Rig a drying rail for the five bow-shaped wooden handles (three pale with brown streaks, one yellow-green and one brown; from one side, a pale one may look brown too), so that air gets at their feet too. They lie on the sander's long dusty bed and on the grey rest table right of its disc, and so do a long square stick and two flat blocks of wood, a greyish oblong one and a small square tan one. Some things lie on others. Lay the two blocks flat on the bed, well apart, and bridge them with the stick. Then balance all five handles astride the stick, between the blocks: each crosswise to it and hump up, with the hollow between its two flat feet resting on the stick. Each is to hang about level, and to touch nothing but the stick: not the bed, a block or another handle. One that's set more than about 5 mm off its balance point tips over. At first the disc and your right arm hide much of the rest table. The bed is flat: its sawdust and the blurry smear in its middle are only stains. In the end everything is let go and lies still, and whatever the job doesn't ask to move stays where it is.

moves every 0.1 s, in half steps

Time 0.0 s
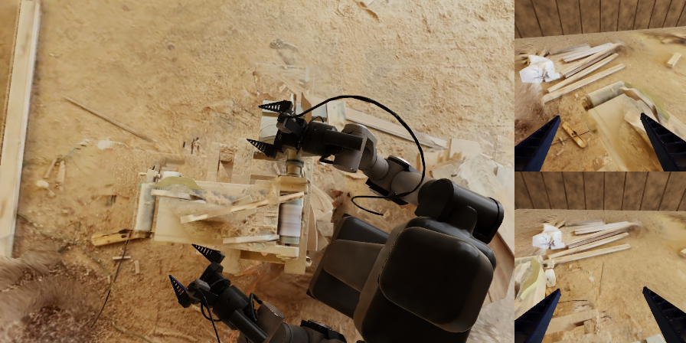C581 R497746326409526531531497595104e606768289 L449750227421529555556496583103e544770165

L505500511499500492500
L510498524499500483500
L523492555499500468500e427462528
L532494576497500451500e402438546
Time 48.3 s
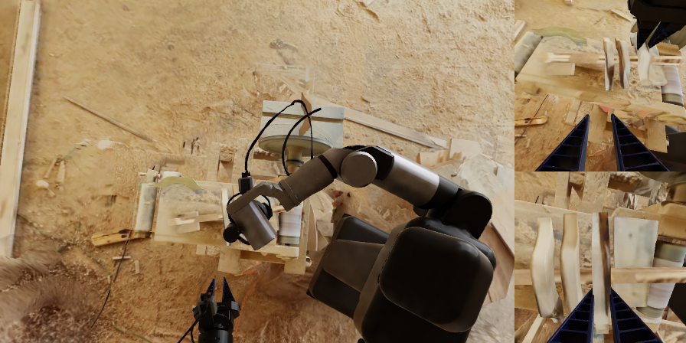C581 R498774262497598518599501514020e554695283 L475759213494561579598490515030e523696115

R500526500
R500510500
hold
hold
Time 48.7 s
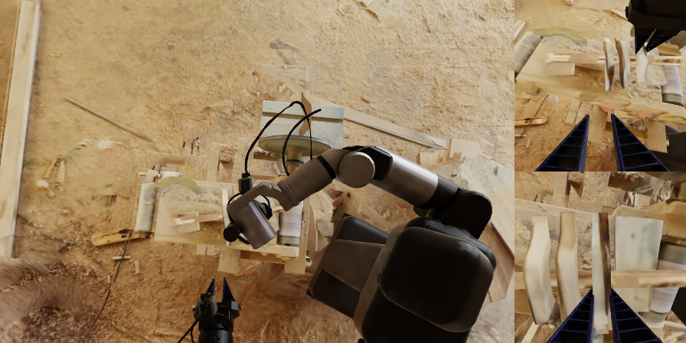C581 R498776262497598517599501514020e554697283 L475759213494561579598490515030e523696115

hold
R499502498
R499506498497500499490
R500510500
R500512500
R500508500
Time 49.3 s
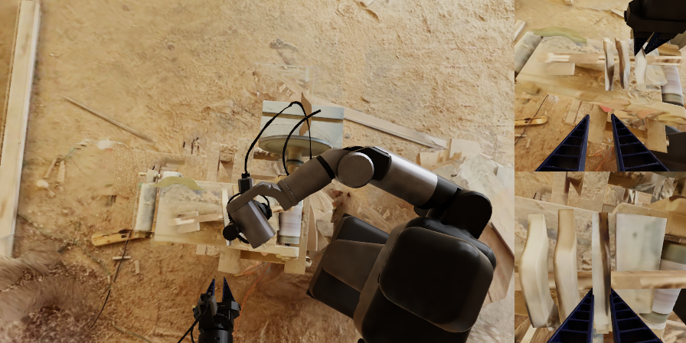C581 R498778261497599516599500514020e554697283 L475759213494561579598490515030e523696115

R500506500
hold
hold
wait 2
R501500502500500500514
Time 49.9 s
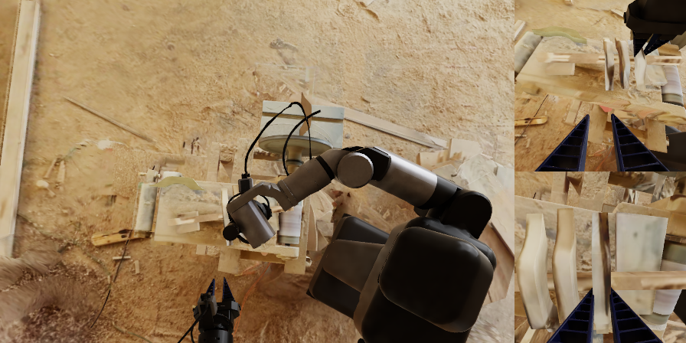C581 R497779261497599516599500514020e554698283 L475759213494561579598490515030e523696115

R501500502500500500509
R501500502500500500506
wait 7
R499492498
R499484498
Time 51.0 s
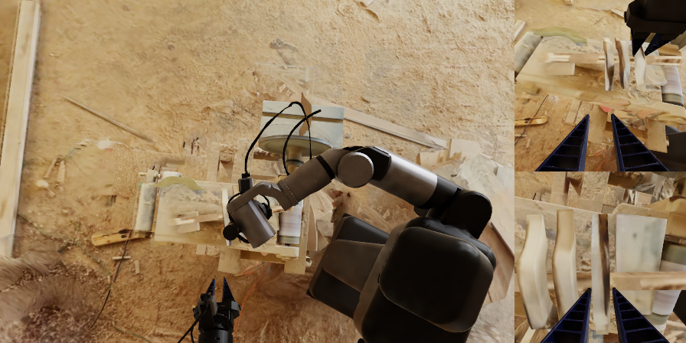C581 R498778261497599516599500514029e554697283 L475759213494561579598490515030e523696115

R497464497500498500500
R493448499501496502500
R473452513508484510500
R460462528514472513500
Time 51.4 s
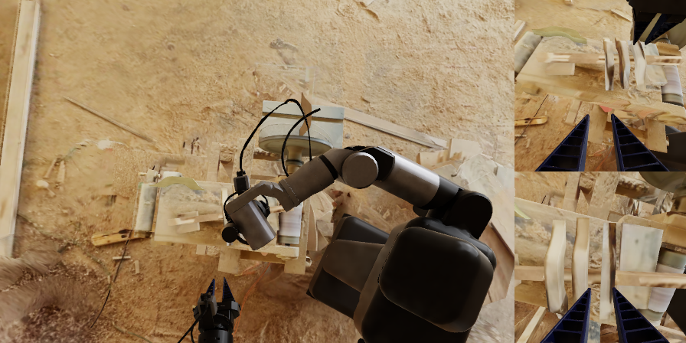C581 R494769264492598520597504523029e555693283 L475759213494561579598490515030e523696115

R439484541522458521500
R421500550526446526500
R415510546528440525500
R412514544527440528500
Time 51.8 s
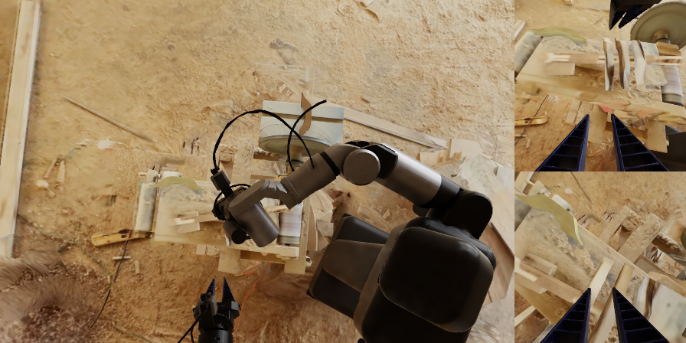C581 R475769274462588529578513561029e556693286 L475759213494561579598490515030e523696115

R415516536525440529500
R419518534526440526500
R425524534526440526500
R430530536525442529500e518546549
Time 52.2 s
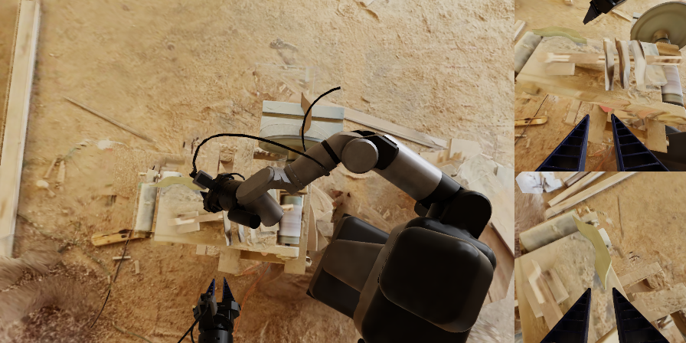C581 R456772282432570520538510592029e558698294 L475759213494561579598490515030e523696115

R445534534524448527500e521550545
R456536529521452524500
R470526521515468515500
R483518520508484510500
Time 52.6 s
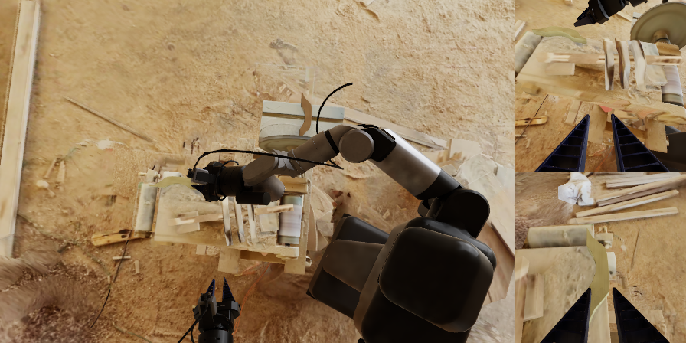C581 R447777287418557506509501600029e562706300 L475759213494561579598490515030e523696115

R489504505504492505500
R500504504
hold
hold
hold
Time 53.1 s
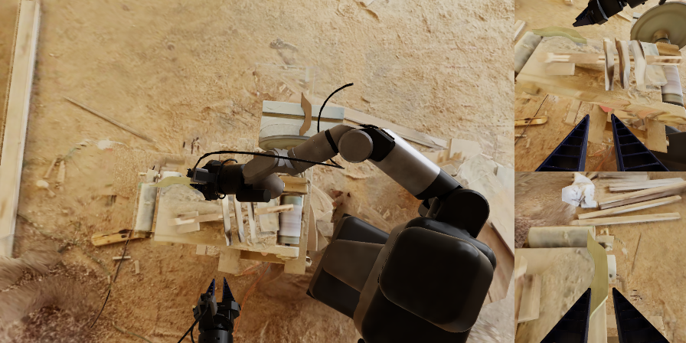C581 R447778287417556506507500600029e562707301 L475759213494561579598490515030e523696115

R493506499500500500520
R487514499500498500520
R477530503500498500511
R470538506
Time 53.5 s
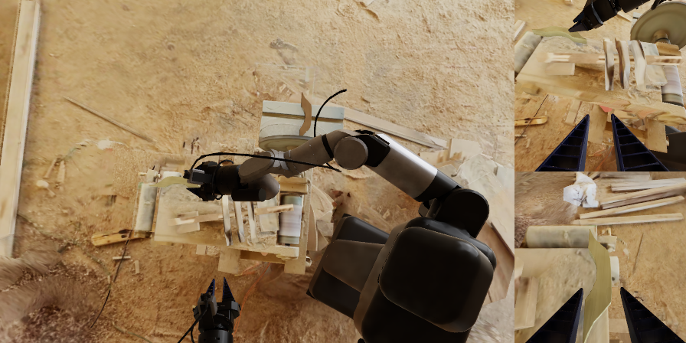C581 R443782287417556504505500600048e559711296 L475759213494561579598490515030e523696115

R470538506
R473532509
R482522510
R489512509
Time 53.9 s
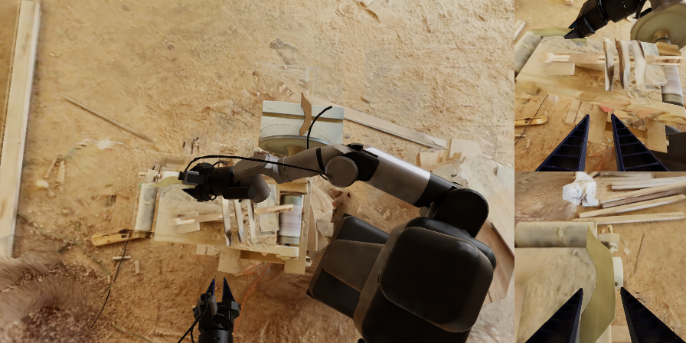C581 R439788287417556504505500600049e556717288 L475759213494561579598490515030e523696115

R494504507
R499502503
hold
hold
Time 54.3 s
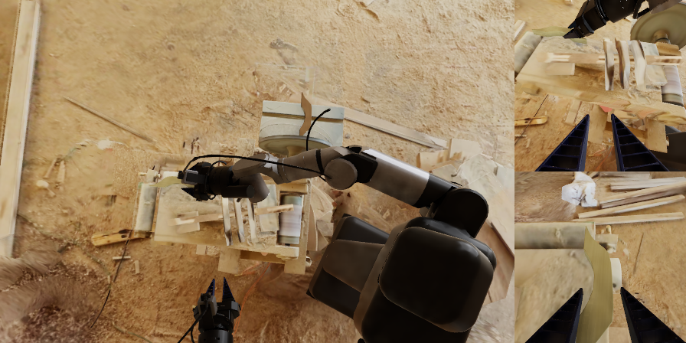C581 R438788288417556505506500600049e556718287 L475759213494561579598490515030e523696115

hold
R500500500500500500460 L500500500500498500508
R500500500500500500460 L500500500500498500508
R500500500500500500467 L499502498500500500505
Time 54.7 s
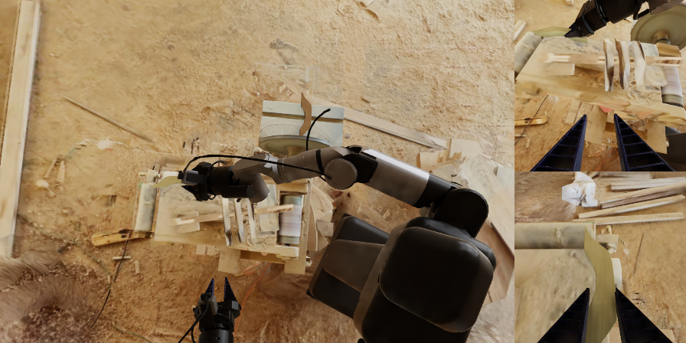C581 R438788288417556505506500600032e556718287 L476759213494560579598490515036e523696115

R501500502500500500469
R501500502500500500469
R500500500500500500469
hold
R500498500
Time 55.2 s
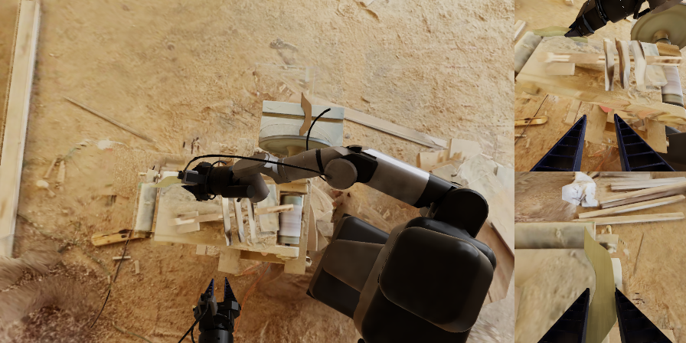C581 R438788288417556505506500600032e556718287 L475760213494560579598490515037e523696115

R500482500
R501466502
R508446494508496503490
R522436484516490506490
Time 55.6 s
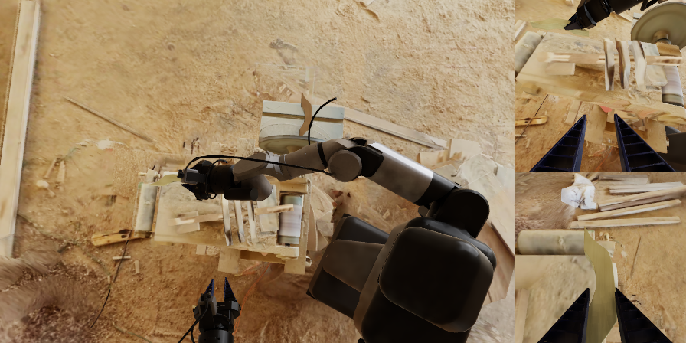C581 R439782288417555506506498600032e557712291 L475760213494560579598490515037e523696115

R545434464531478511490e537464573
R564436451542470517490e546476578 Le500514496
R579440434545464520476 Le500516496
R586446436552460520476
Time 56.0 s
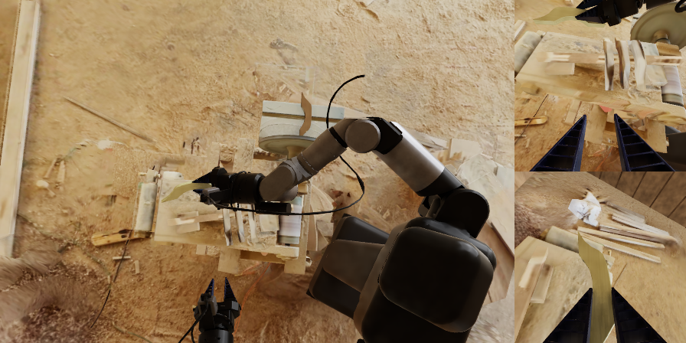C581 R453766279409540503486462591025e566705307 L476760213494560579598490515037e523698115

R586456440552460521476 L502492514493508503500
R582462446552462521490 L505486526487514505500
R582470448552464521490 L509466557480530509500
R579468451554462525490e541512537 L514460574470542511500e421542596
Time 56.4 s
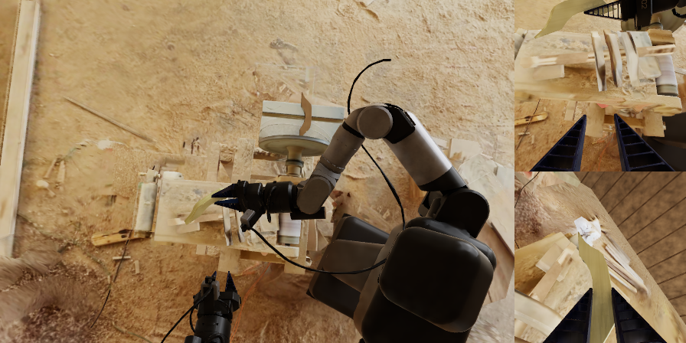C581 R467757269404527491474429566025e573702314 L478759218502569572600493504037e517702120

R573476456553462523490e544518538 L512444597468550516500
R563482465550466520490 L512440601464554517500
R551486468552464521490 L512442597463552515500
R543490473555464522490e539506527 L509448588467546514500
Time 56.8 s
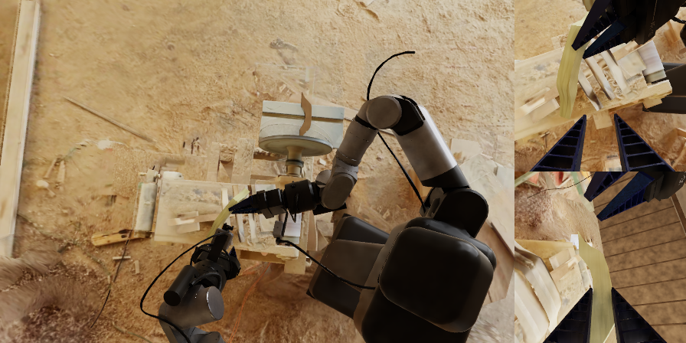C581 R482752259406516470478404517025e581703321 L482748239519589542592499461037e502702158

R532498482549470518490e539514525 L503464559478530509500
R524498485541474515490 L502476536487516505500
R514496492529482512490 L496490512493504503500
R508498499518490507490e520510511 L498494505
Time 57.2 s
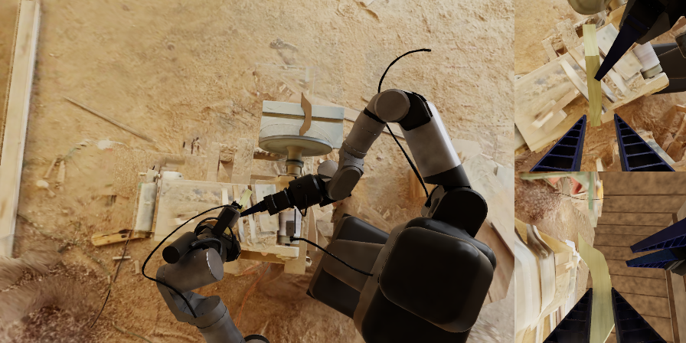C581 R487752256411517458487402488025e587703324 L482744246520593532587498451037e502696176

R504498498510496504490e516514508 L496498500
R499496503 L498496501
R498496501
hold
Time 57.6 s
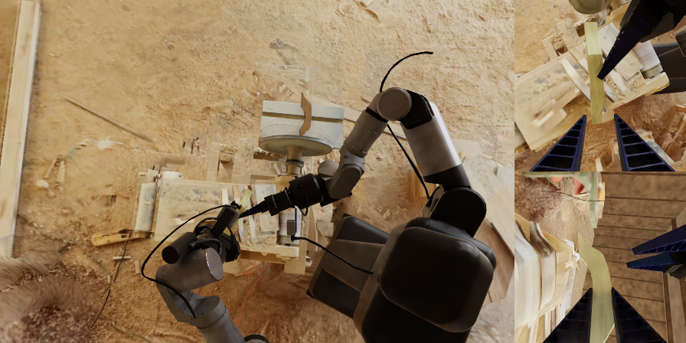C581 R487751256411517458489402485025e589705325 L482744246520593532587498451037e502696175

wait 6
L499508503506498498500
L500516504508496494500
L503534507510492492500
L508542514512492493500
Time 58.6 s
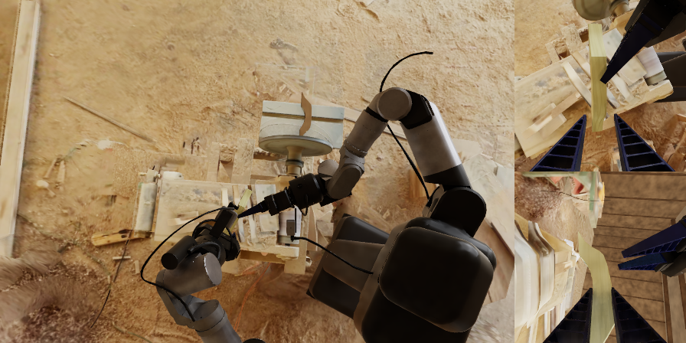C581 R487751256411517458489402485025e589705325 L482748248521590538589498455037e502700172

L510542513508496494500
L510536513507498495500
L507526512
L505518507
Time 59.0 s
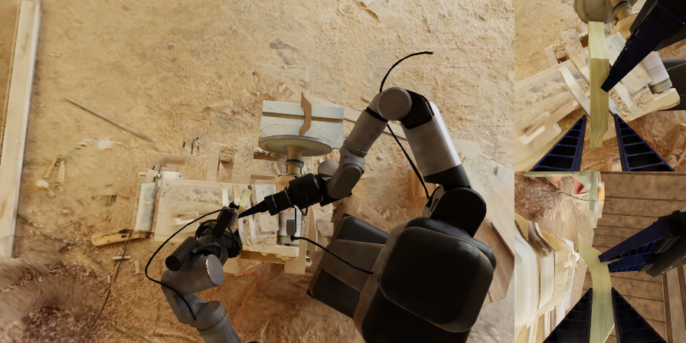C581 R487751256411517458489402485025e589705325 L484754250523588542590498456037e501704170

L504508505
L503504501
hold
hold
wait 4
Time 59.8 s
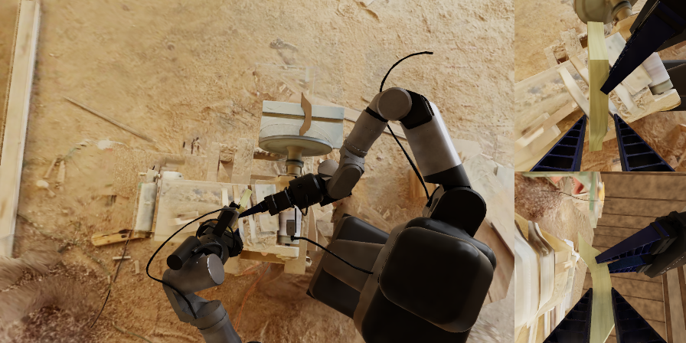C581 R487751256411517458489402485025e589705325 L484755250523588542590498456037e501705170

L500500500500500500463
L500500500500500500463
L503500501499500498478
L503500501499500498478
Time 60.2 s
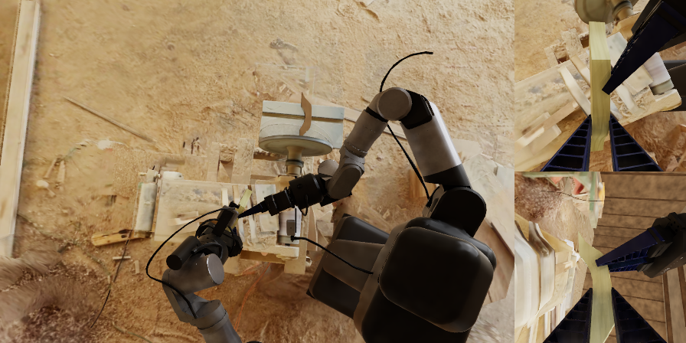C581 R487751256411517458489402485025e589705325 L484755250523588542590498456022e501705170

L502500499500500500478
hold
hold
hold
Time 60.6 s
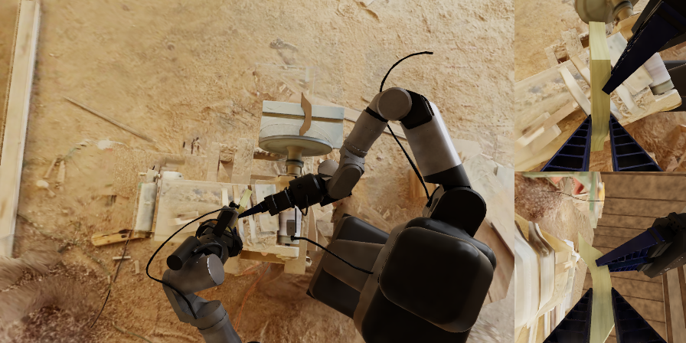C581 R487751256411517458489402485025e589705325 L484755250523588543590498457022e501705170

hold
R500500500500500500523
R500500500500500500523
R500500500500500500517 L500500500500500500480
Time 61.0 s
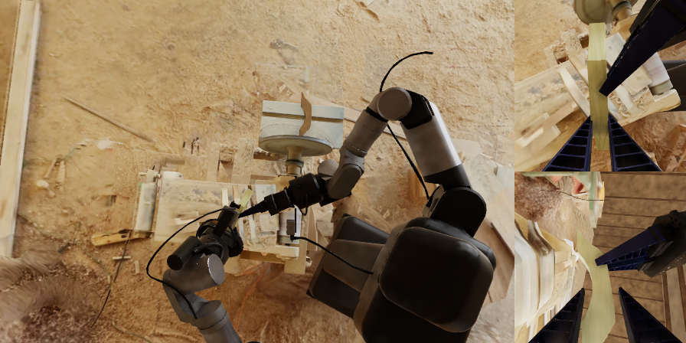C581 R487751256411517458489402485045e589705325 L484755250523588542590498456020e501705170

L498500501500500500480
L498500501500500500480
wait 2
R502500499
R504500500
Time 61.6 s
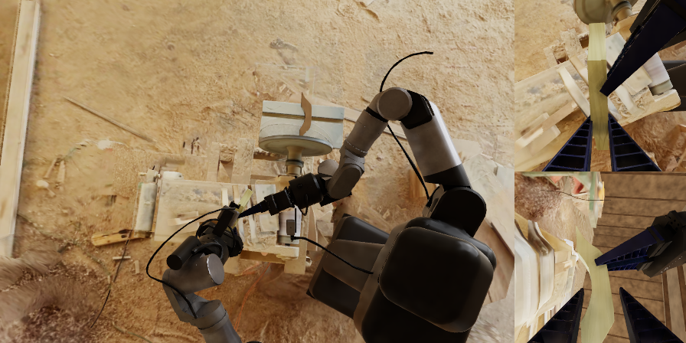C581 R487751256411517458489402485046e590705325 L484755250523588542590497456020e501705170

R518498507
R531496513e540508518
R540498529e558506524
R541492541
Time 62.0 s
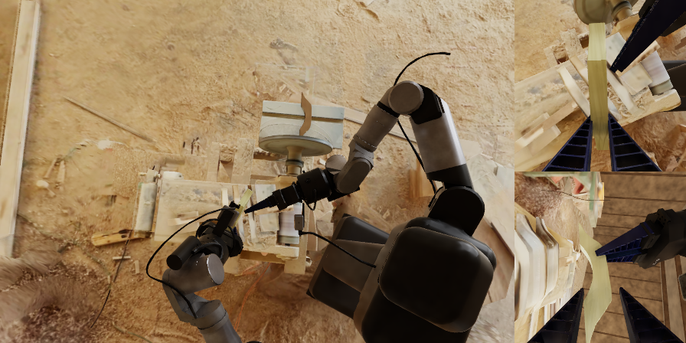C581 R494750261411516458489402485046e598705328 L484755250523588542590497456020e501705170

R519496566 L494504500496494502490
R497498581 L487510501492486501490
R470500610 L476518504486474504490
R458502617 L466526506483462505490
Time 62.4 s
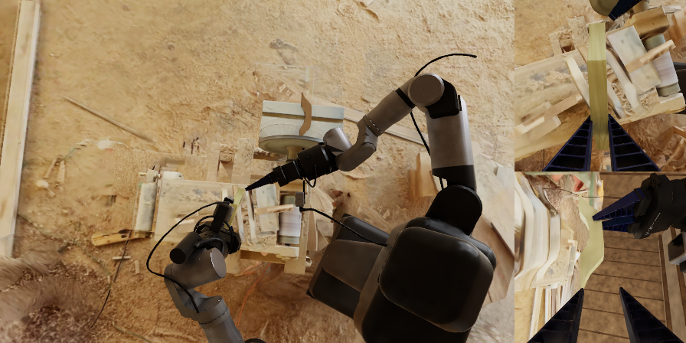C581 R492749278412516456489402486046e608703331 L480758251515591538596496471020e501704172

R470504584 L480516504491478504490
R473504574 L471522503485472506490
R478502557 L475518502487474505490
R468502585 L473524507484468504490
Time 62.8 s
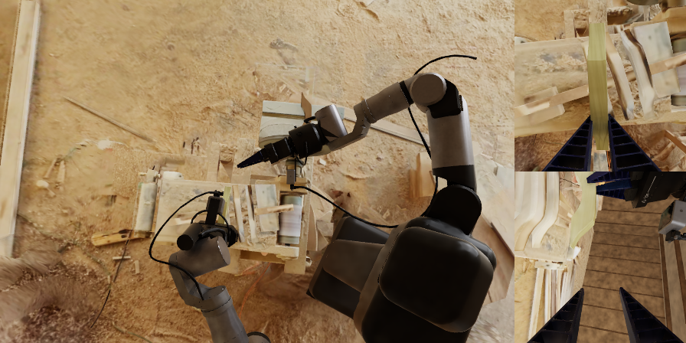C581 R486749293411516457489402486046e608703331 L475762251505595531600498492020e502703177

R476504558 L475518502488474503490
R474504572 L482530503488480503490
R469502580 L470546500484468504490
R472502577 L482550503488478503490
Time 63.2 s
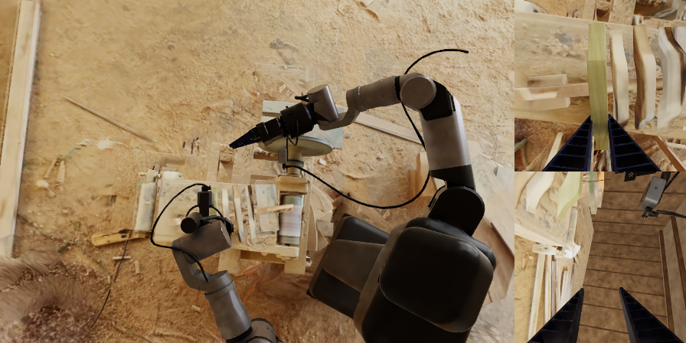C581 R480749308411516457489402486046e602702330 L470770252497598521599501511020e504704185

R482502549 L487544501496490502490
R493504520 L495536498
R499502507e505514502 L498528496
Re508514503 L500512500
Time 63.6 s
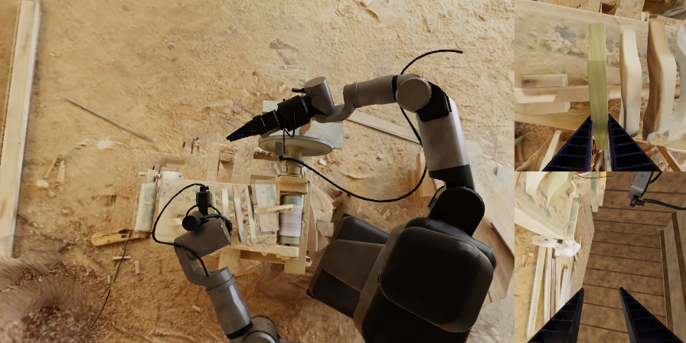C581 R479749312411517458489402484046e600703329 L469776252496598520599501514020e504707186

L502506499
hold
hold
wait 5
L498502501
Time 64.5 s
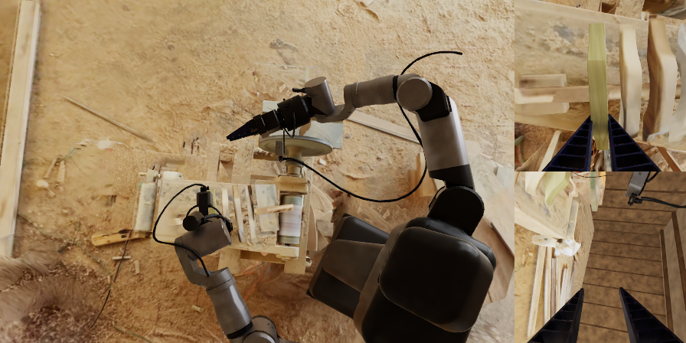C581 R479749313411517458489402485046e601704330 L469776252496598520599501514020e504707186

L498506501498500501490
L500510500
L501510502
L501508502
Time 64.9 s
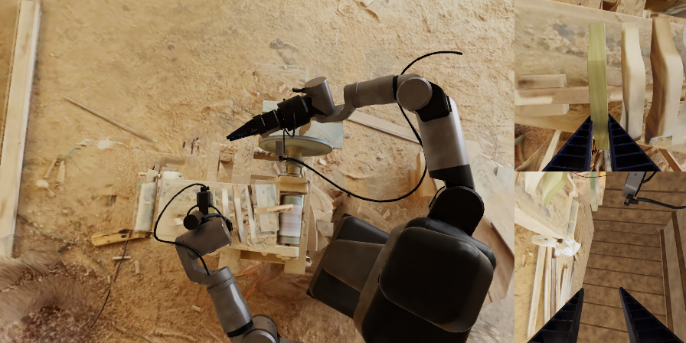C581 R479749313411517458489402485046e601704330 L469778252496598519599502514020e504708186

L501506502
hold
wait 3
R498500501e500500500
R497494503496502502500e500502500
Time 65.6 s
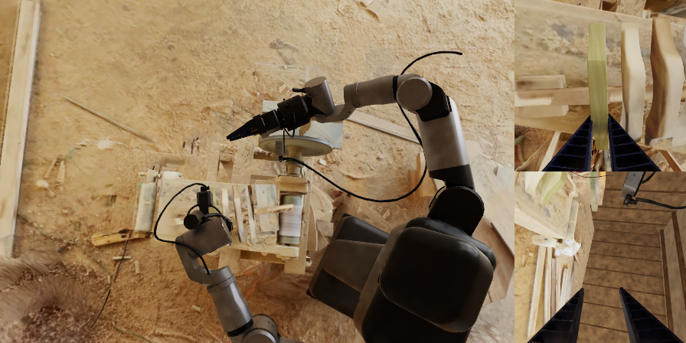C581 R479749313411516458489402486046e601704330 L469778252496598519599502514020e504708187

R494486507495502504500e500500500
R492478508493504505500e500500500
R490472513490506506500e500500500
R489466515489506509500e500500500
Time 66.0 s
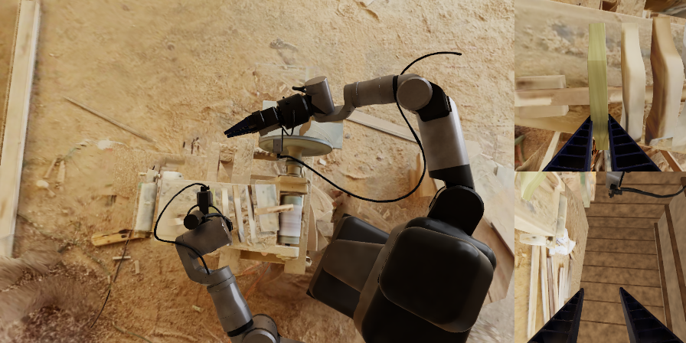C581 R477744315409510460492401492046e601704330 L469778252496598519599502514020e504708187

R489460520487508510500e500502500
R486454523483510511500e500500500
R486448530481512512500e500500500
R487444536482512514500e500502500
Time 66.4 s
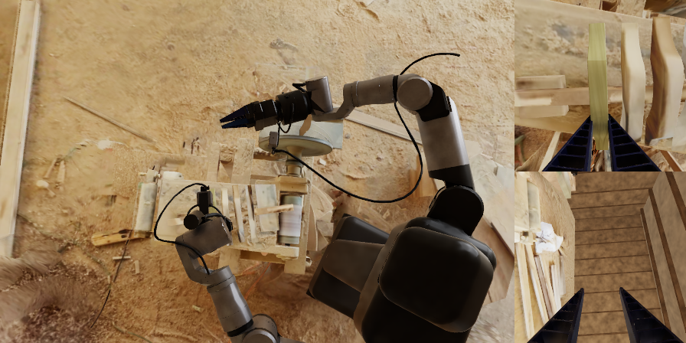C581 R474734321406498467501400506046e601704330 L469778252496598519599502514020e504708187

R489438541479514517500e502502499
R491438551477516516500e500502500
R495438554477518516500e500502500
R497434564475520519500e502502499
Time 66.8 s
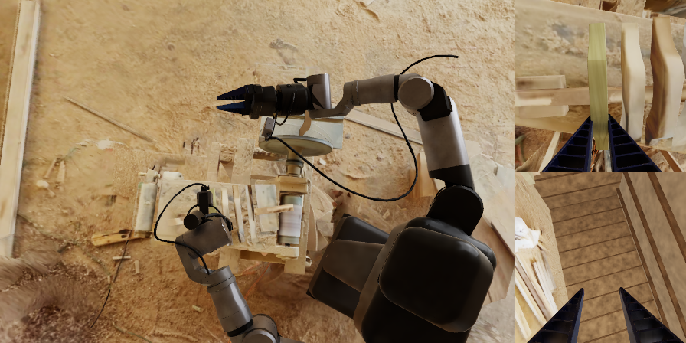C581 R473722331404483480513403520046e601705330 L469778252496598519599502514020e504708187

R501434569474520520500e500502500
R507436579472522521500e500502500
R514438585472524521500e500502500
R520444594472526521500e500504500
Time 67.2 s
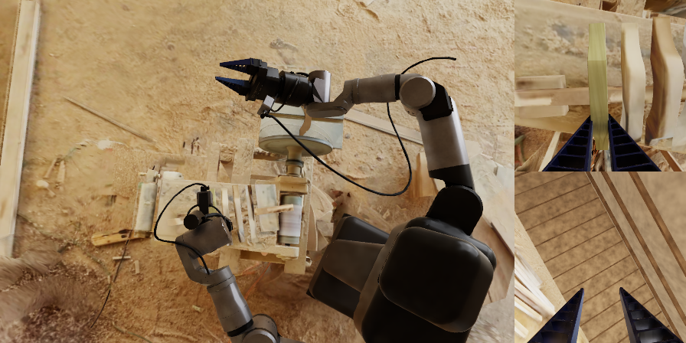C581 R475707350406465504534414538046e601705330 L469778252496598519599502514020e504708187

R527448599471528523500e500504500
R533458603468530522500e500504500
R540468605467530520500e500502500
R548474608467530520500e500502500
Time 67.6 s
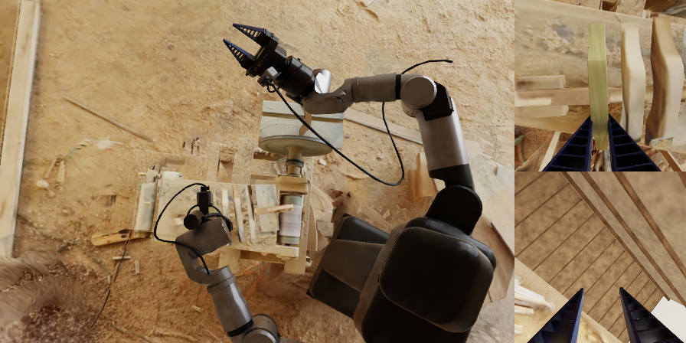C581 R483699373417456534556432548046e601706330 L469778252496598519599502514020e504708187

R555486611467532520500e500502500
R564498610465534519500e500504500
R568512604464536517500e503504501
R572524600463536515500e502502499
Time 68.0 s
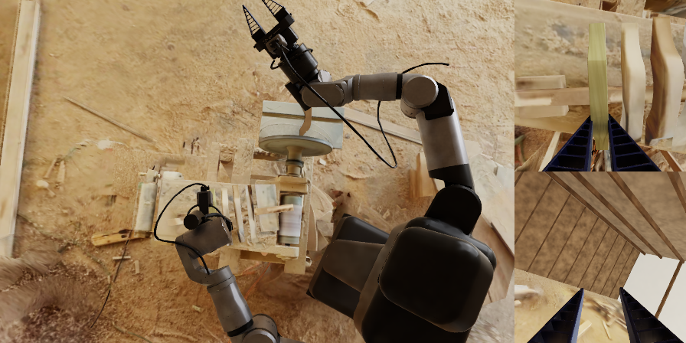C581 R497700397436460566576455546046e602706330 L469778252496598519599502514020e504708187

R576538592462534514500e503502501
R581548583460534513500e503502501
R583560574460534513500e503502501
R580570562459534511500e500504500
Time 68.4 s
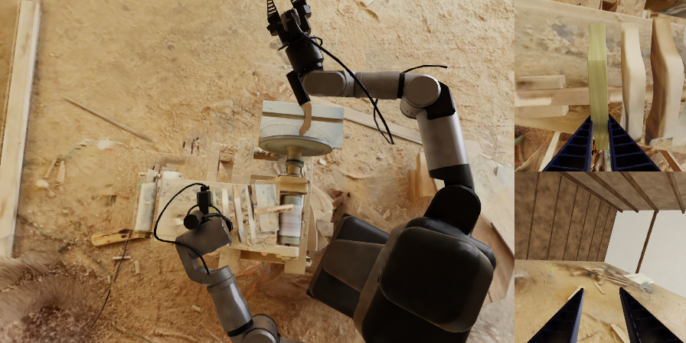C581 R514713414459479589590476535046e602706330 L469778252496598519599502514020e504708187

R579582549457534507500e500504500
R577586535457532507500e502502499
R574592521455530506500e503502501
R568596506455528506500e503502501
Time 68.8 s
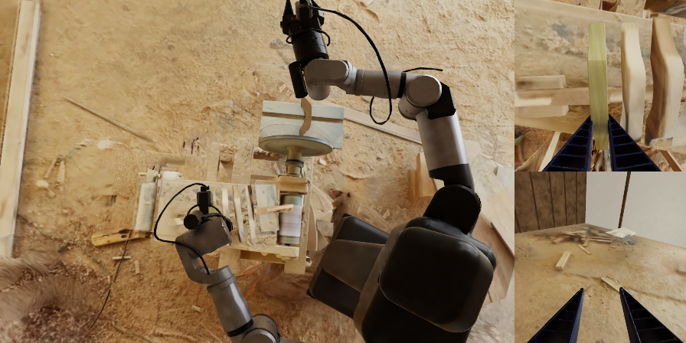C581 R531733420482510598598490519046e602707330 L469778252496598519599502514020e504708187

R562598493454526504500e503502501
R556600479453522502500e503502501
R551596466455520502500e504502500
R544590455455520502500e503502501
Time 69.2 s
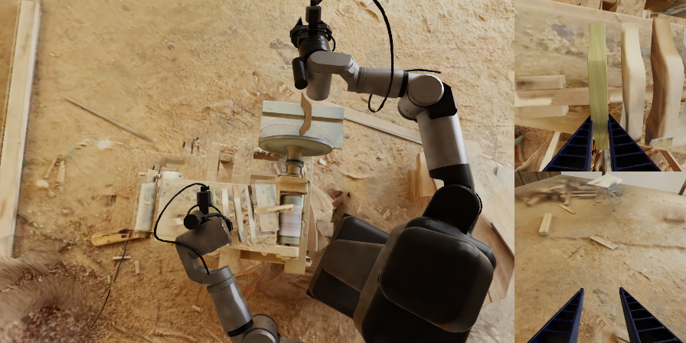C581 R543755414497544590600496505046e603707330 L469778252496598519599502514020e504708187

R538586445453518502500e502502499
R529580436455514502500e503502501
R525572431457512501500e503502501
R518562425457510501500e503502501
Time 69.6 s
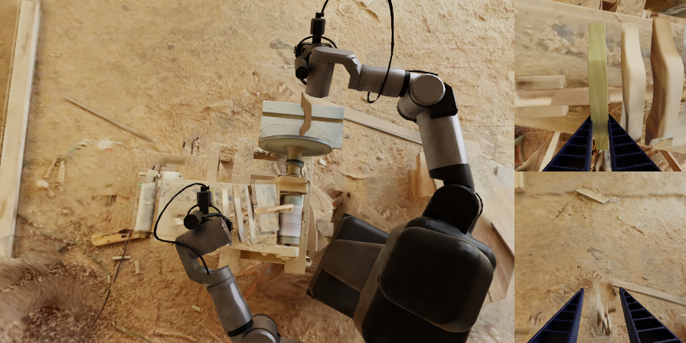C581 R548772400505572569600498496046e603708330 L469778252496598519599502514020e504708187

R513554423458508503500e503502501
R507546419458506503500e503502501
R507538419460506502500e500502500
R501530419464504502500e500502500
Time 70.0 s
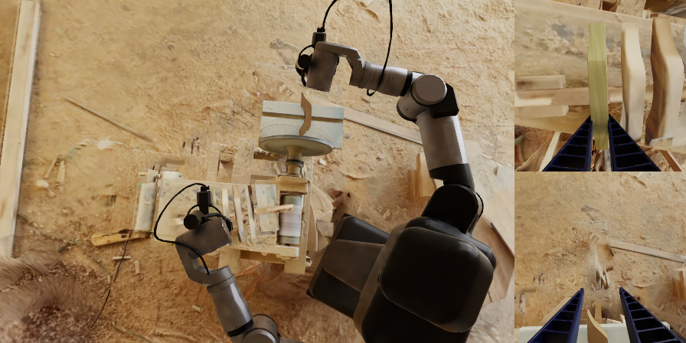C581 R550781382506590544600498492046e604708330 L469778252496598519599502514020e504708187

R498524423466502501500e502502499
R496516424467500503500e502502499
R495510431469500504500e503502501
R495506437473500503500e503500501
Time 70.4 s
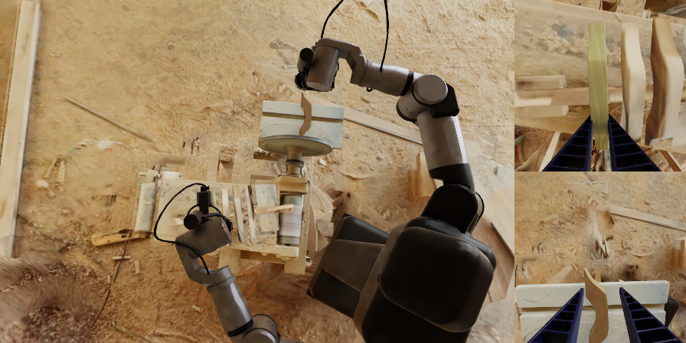C581 R548785366503598521600499492046e604709330 L469778252496598519599502514020e504708187

R495502441476498504500e500500500
R494498448477498503500e502502499
R497496456481498501500e500502500
R495498463484498503500e500500500
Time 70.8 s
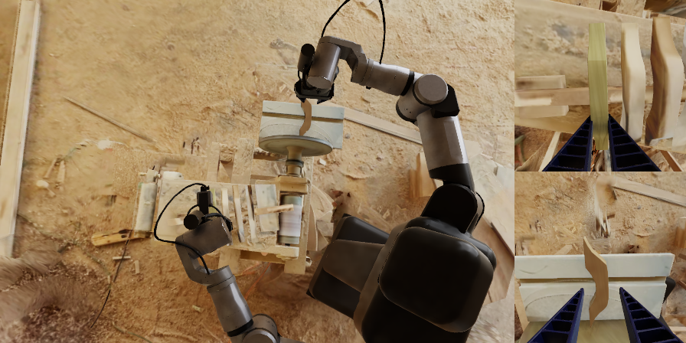C581 R547784356501600507600500493046e604709330 L469778252496598519599502514020e504708187

R497498471488498503500e502500499
R501498482492500501500e502500499
R501498487e500500500
R500498496e497500499
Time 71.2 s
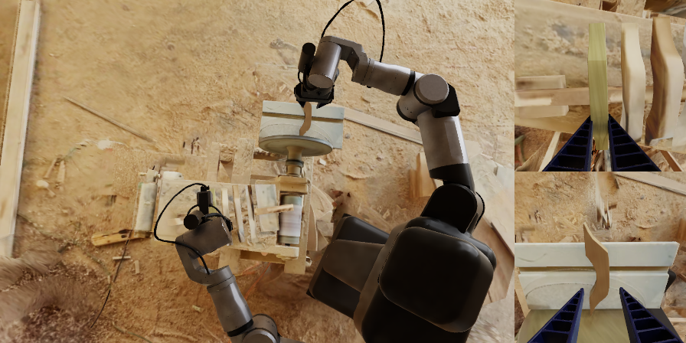C581 R547784352499600501600501493046e605709330 L469778252496598519599502514020e504708187

hold
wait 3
R500514500 L500502500497500499514
R500528500 L500502500497500499509
R504548498 L502500499500500500506
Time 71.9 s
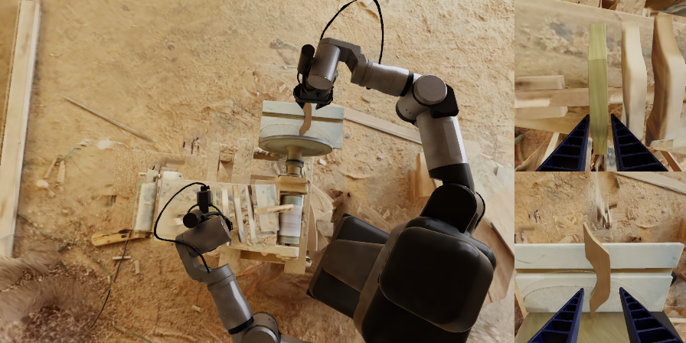C581 R546788351499600501600501494046e605710330 L469779252496598518599501514029e505708188

R504562498 L499494498
R504560498
R504552500
R504534500
